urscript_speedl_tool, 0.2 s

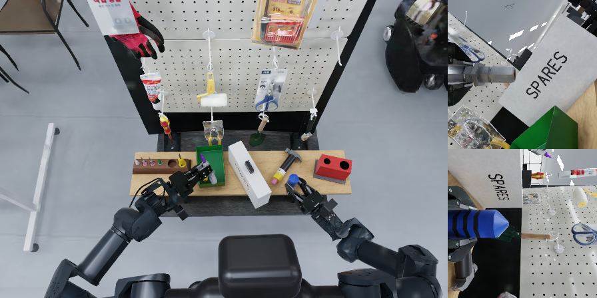R 231 1118 411, -64 -9 76, 77 0 64, 35. L -85 995 421, 81 0 58, -47 60 65, 20. Camera 1322, -2 90 44, 100 2 0

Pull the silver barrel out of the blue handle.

speedl(in_tool([-0.020, 0.001, 0.001, 0.00, 0.00, 0.00]), a=5) # right
rq_move(255) # right
speedl(in_tool([0.006, -0.004, 0.002, 0.02, 0.01, 1.17]), a=5) # left
rq_move(255) # left
